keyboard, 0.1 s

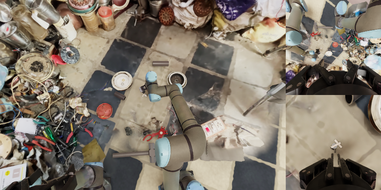R 60 1118 386, 0 100 0, -43 0 90, 16. L -239 427 -81, -6 88 47, -99 -1 -10, 87. Camera 1151, 0 95 31, 100 0 0

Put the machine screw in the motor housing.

R> a1 f1
